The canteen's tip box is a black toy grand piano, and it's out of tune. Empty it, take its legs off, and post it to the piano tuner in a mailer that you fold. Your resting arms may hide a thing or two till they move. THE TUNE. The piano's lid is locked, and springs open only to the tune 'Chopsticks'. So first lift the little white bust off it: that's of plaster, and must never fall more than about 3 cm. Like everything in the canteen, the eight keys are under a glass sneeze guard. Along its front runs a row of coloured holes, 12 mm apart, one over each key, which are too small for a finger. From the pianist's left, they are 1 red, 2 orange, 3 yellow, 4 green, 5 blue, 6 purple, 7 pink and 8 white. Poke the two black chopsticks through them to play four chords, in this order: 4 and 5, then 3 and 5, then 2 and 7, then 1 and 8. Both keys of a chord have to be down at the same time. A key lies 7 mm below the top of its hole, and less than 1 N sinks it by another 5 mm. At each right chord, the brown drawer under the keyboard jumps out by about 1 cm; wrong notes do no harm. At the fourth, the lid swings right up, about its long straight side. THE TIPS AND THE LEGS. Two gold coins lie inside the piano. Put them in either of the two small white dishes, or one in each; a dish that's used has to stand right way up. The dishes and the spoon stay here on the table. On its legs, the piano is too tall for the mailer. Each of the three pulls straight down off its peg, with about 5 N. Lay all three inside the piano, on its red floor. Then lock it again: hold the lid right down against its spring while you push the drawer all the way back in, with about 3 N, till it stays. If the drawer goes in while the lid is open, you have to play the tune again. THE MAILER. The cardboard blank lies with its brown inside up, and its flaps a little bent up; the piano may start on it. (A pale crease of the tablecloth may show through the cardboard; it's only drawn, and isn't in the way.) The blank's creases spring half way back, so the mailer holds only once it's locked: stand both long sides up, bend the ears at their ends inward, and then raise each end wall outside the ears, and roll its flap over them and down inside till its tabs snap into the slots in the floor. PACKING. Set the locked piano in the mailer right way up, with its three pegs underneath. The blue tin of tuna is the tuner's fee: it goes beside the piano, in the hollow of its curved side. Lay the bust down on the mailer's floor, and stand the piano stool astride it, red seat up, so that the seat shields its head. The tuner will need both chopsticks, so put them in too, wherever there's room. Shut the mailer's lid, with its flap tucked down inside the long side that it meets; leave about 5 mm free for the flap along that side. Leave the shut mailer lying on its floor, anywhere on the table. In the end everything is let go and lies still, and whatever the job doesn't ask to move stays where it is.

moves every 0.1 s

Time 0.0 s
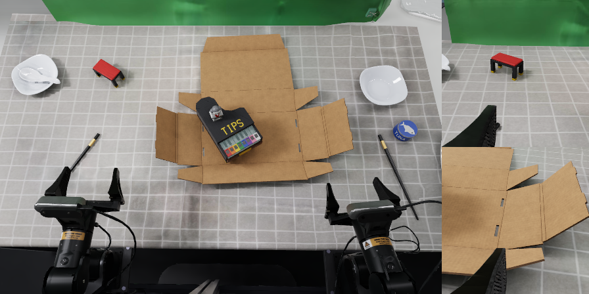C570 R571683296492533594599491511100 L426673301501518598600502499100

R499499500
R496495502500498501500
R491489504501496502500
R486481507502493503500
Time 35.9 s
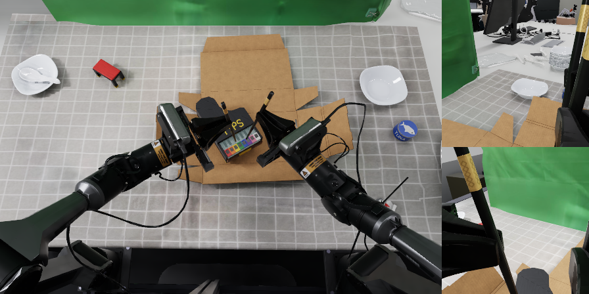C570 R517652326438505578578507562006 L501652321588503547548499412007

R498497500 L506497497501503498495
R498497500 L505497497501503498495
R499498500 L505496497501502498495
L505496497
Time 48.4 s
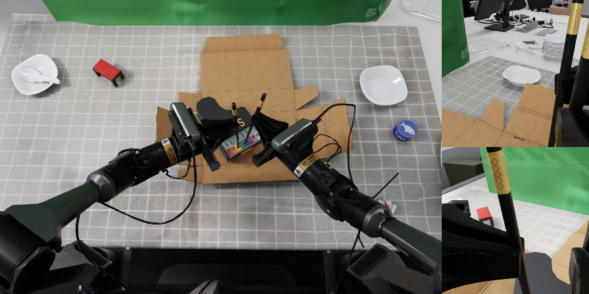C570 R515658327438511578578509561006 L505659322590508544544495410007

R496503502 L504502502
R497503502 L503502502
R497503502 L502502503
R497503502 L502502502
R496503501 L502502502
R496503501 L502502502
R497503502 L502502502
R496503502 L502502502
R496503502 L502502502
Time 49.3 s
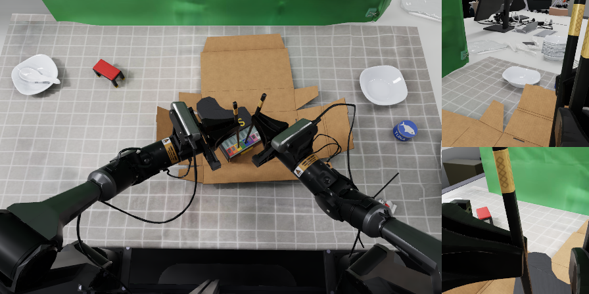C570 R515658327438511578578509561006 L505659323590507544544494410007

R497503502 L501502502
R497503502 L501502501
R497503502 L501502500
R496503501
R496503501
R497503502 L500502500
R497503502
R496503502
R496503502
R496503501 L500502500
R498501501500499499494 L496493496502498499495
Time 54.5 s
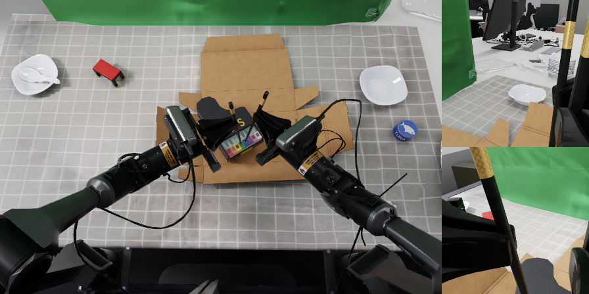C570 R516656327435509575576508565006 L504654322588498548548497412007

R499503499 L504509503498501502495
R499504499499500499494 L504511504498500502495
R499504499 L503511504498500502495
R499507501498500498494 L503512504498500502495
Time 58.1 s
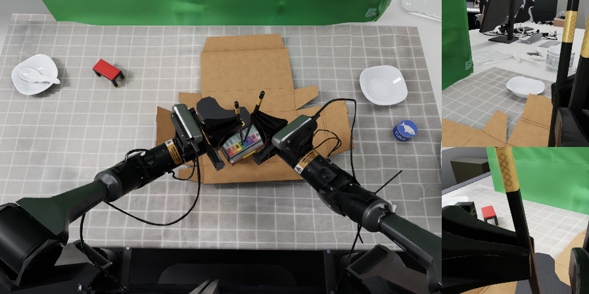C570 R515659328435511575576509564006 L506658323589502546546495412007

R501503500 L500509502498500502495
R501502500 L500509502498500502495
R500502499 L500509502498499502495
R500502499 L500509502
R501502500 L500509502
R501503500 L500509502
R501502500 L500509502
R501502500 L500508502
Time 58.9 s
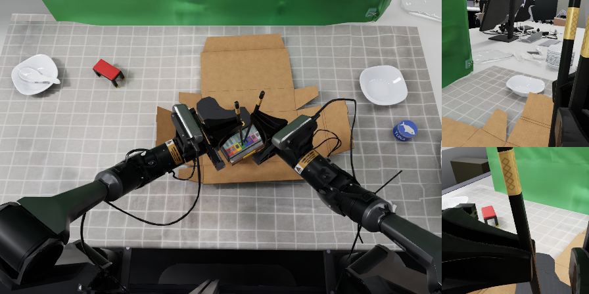C570 R515659328435511575576509564006 L506659324589502547547495412007

R501503500 L500506502
R500503499 L500506501
R500502499 L500506501
R501502500 L500506501
R501503500 L500506501
R501503500 L500506501
R501502500 L500506501
R501502499 L500505501
R500503499 L499505500
R500502499 L499505500
R501502500 L500505500
R501502500 L499505500
R501502500 L499505500
R503496498500500500494 L497495497501500500495
R505490496502500501494 L494485494504500499495
R505491496 L491478491505499497495
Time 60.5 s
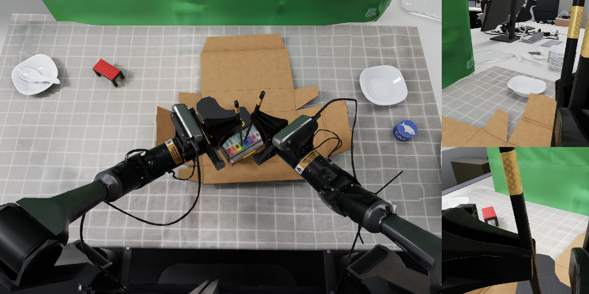C570 R515658328435511575576508565006 L506658323588502547547495412007

R504493497 L490473490506500496495
R503496498 L491474491506500496495
R503497498 L490479491505500497495
R503496498 L488486489504499498495
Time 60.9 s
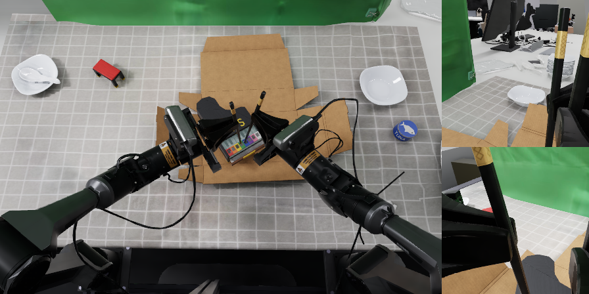C570 R515657327435511575576508565006 L504653321588498547547497412007

R503496498 L488490490503499498495
R503496498 L491494494
R503496498 L495495499501500498495
R503496498 L497493500
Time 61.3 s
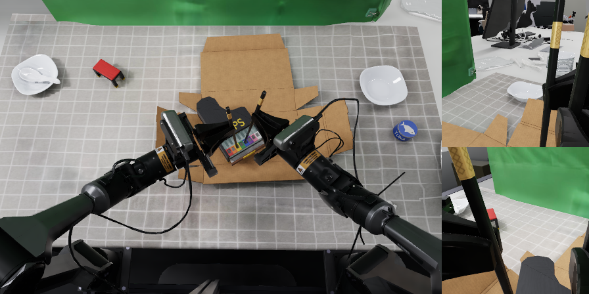C570 R515656327435510575576508565006 L502654319588499548548497412007

R503498499 L498494501501500498495
R502500499 L499497502
L499497502
L499494501
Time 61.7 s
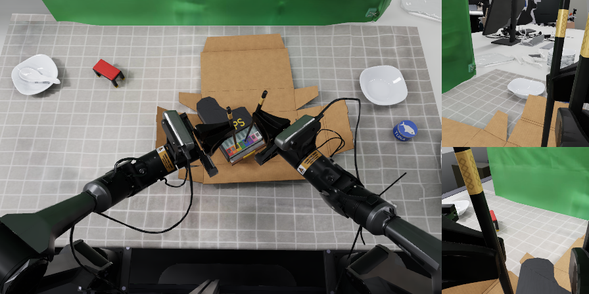C570 R515656327435510575576508565006 L503656320588501548548497412007

L498491500
L498491500
L498491500
L498491500
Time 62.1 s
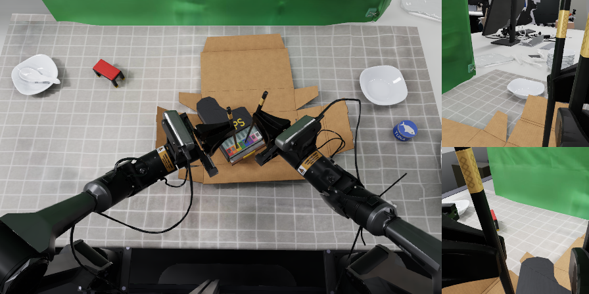C570 R516656327435510575576508565006 L503656320588501548548497412007

L498491500
L498491500
L498492500
L498492500
L499494500
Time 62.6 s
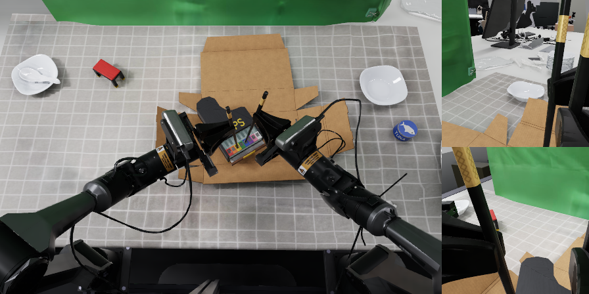C570 R516656327435510575576508565006 L502655320588499548548497412007

L499495500
L499495500
L499495500
L499495500
L499495499
L499496499
L499496499
L499496499
L499497500
L500497499
L500497499
L500497499
L500497499
L500497499
L500497499
L500497499
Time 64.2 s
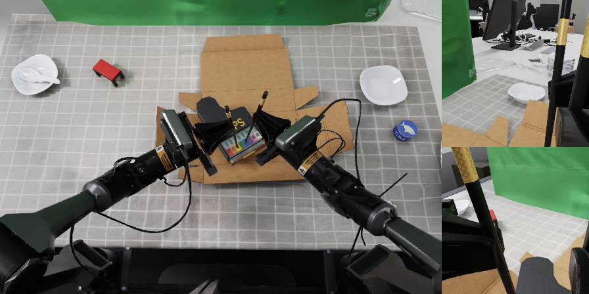C570 R516656327435510575576508565006 L502655320588498548548497412007

L500498499
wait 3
R500501500 L501502502499500501495
L501505504498500501495
R500502500 L502508505497500502495
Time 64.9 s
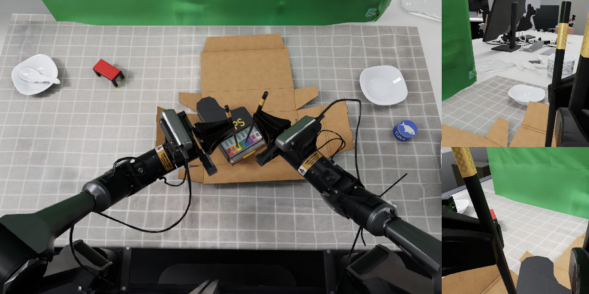C570 R516656327435510575576508565006 L502654320588498548548497412007

R499502500 L503512505497500503495
L503512504497500503495
R498503501499500500494 L503513504497500503495
R497505502 L503513504497500503495
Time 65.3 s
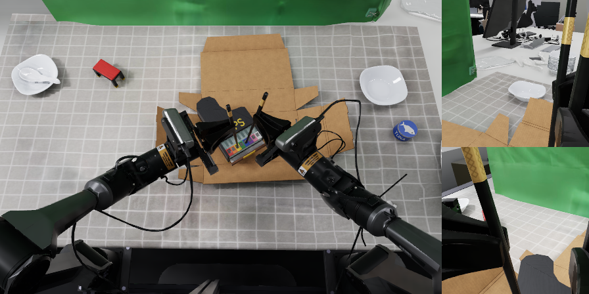C570 R516657327435510575576508565006 L503656321588500548548496412007

R496507503498500499494 L504514505497500503495
R496508503 L504514505497500503495
R496508503498499499494 L504513505497500503495
R496507503 L503510504497500502495
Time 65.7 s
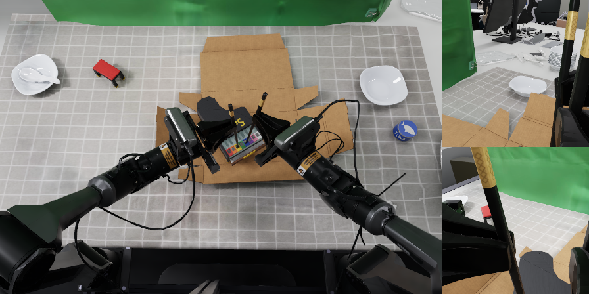C570 R516658327435512575576509564006 L503658322588501548548495412007

R496505502 L502509503497500502495
R497504502 L501509502498500502495
R497504503 L501508502
R497504503 L501508501
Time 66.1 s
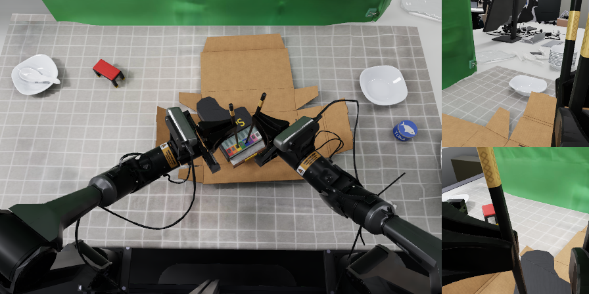C570 R515659327435512575576508565006 L504658322588502548548495412007

R497503502 L501508501
R497503502 L501508501
R497504502 L501507501
R497504502 L502507501
R497504502 L502507501
R497504502 L501507501
R497503502 L501508502
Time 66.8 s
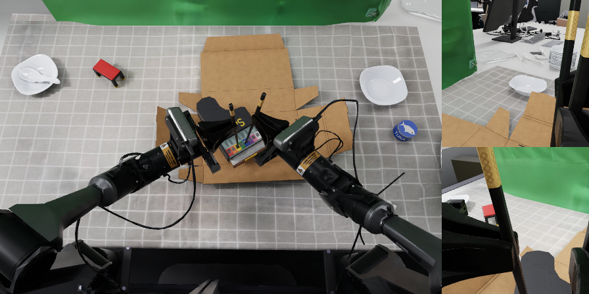C570 R515659327435512575576509565006 L504658322588502548548495412007

R498503502 L501507502
R499503501 L501507501
R499503501 L501507501
R499503501 L501507501
R499503501 L501507501
R499503501 L501507501
R499503501 L501507501
R499503500 L501506501
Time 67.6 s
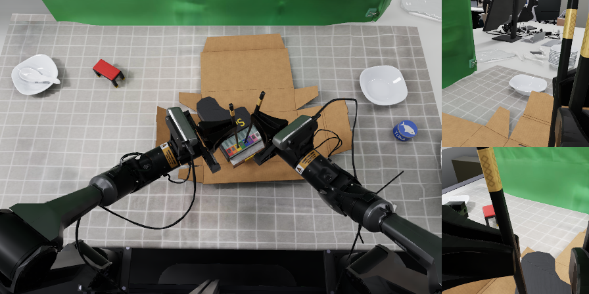C570 R515659328434512575575509565006 L504659322588502548548495412007

R499503500 L501506500
R500503500 L501506500
R500503500 L501506501
R500503499 L501506501
R500503499 L501506501
R500503500 L501506501
R500503499 L501506501
R500503499 L501506501
R500503500 L501505501
R500503499 L501505501
R503493497502501501494 L498495497501500500495
R506484494504501502494 L494486494503500498495
R509476491506501504494 L492478491505499497495
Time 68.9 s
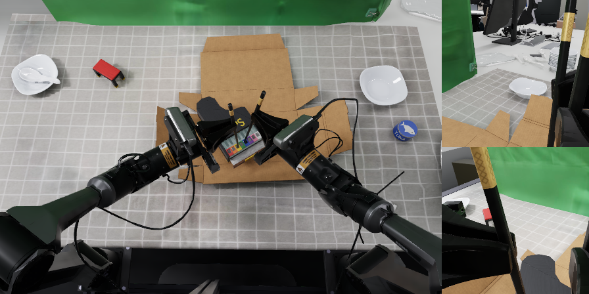C570 R515657327434510575576509565006 L503656322588500548548496412007

R511471490507501505494 L491474489506500497495
R515478495506503504494 L490484489504499498495
R518486501504505502494 L490495492
R518492504502505501494 L490503494
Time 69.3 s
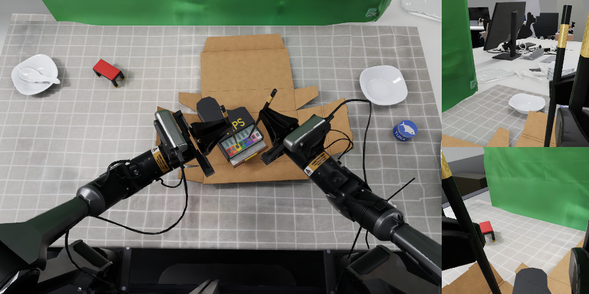C570 R519652327437505577577508563006 L500650319587494548548499412007

R515494504502505501494 L491504496
R511494502502504501494 L494504496
R507497500501502501494 L497506498498500501495
R504499500 L500508499
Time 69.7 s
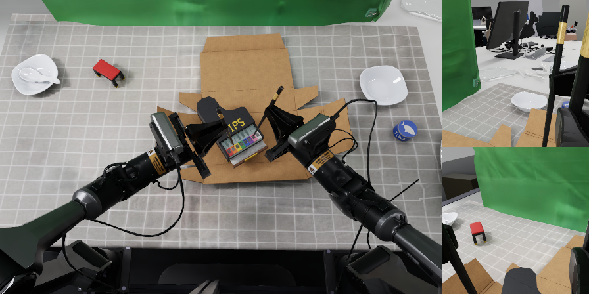C570 R522652328439505579579508560006 L499650318587495549549499413007

R503499500500501500494 L500508500498500502495
R501500500 L501510501498500502495
R500503501499500500494 L502512502497500502495
R499502501 L502512502497500502495
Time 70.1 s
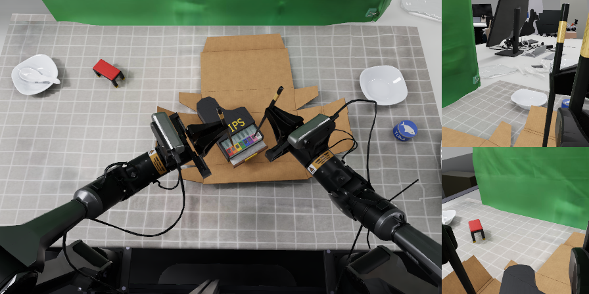C570 R522654329439507579580508560006 L499652318587496549549498413007

L502509501497500502495
R500498500 L501507501
R500497500 L500506501
R501496500 L500505501
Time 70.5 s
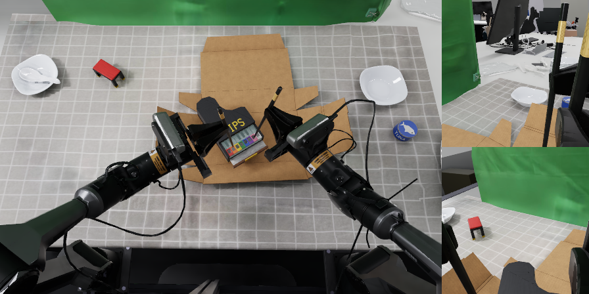C570 R522654329440508579580508560006 L499652319587497549549498413007

R501496499 L500505501
R501496499 L500505501
R501496499 L500505501
R501495499 L500505501
R501496499 L501505500
R501496499 L501505500
R501496499 L500505500
R501495499 L500505501
R501495499 L500505501
R500499501501500500494 L502509501
R499502502500500499494 L504512502497501502495
R498505503499500499494 L504514503496501503495
R498505503 L504514503496501502495
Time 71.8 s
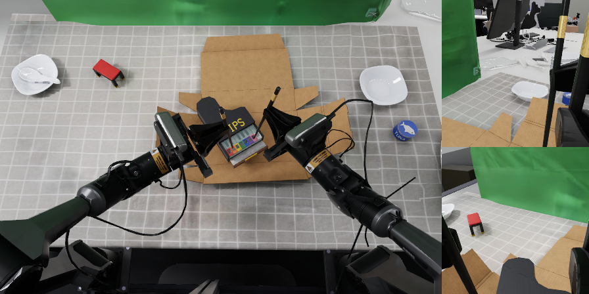C570 R521657329440510579580509560006 L500655319587499550550497413007

R498505503499500499494 L505512503497501502495
R497504502 L505512503497501502495
R497503502499500500494 L505510503498501502495
R497503502 L505509503498501502495
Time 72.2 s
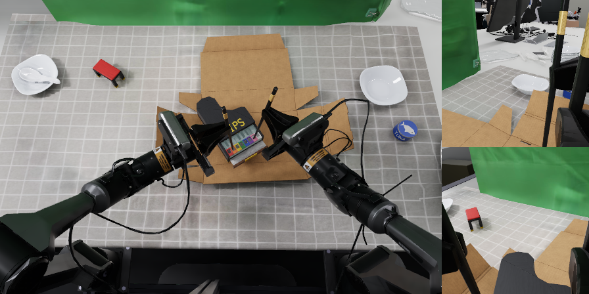C570 R521659330440512579580509560006 L500658321587502550550495413007

R498503502499500499494 L505510502498501502495
R498503501 L504510501498501502495
R499503501 L503507500
R499503500 L502506499
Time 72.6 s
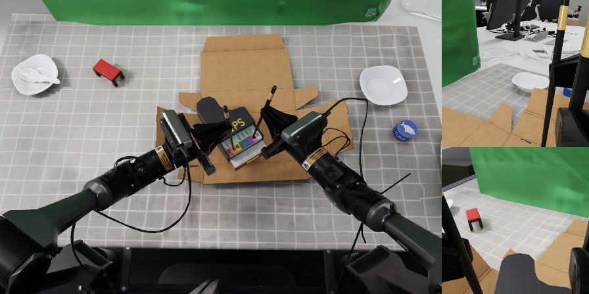C570 R520659331440512579580509560006 L501659321587503549549495413007

R500503500 L502506499
R500503500 L502506499
R500503499 L502506499
R500503499 L502506499
R500503500 L502506499
R500503499 L502505499
R500503499 L502505499
R500503500 L501505499
R500503499 L501505499
R500503499 L501505499
R500503500 L501505499
R503494497502500500494 L498495495501500500495
R505484493504500502494 L495485492504500498495
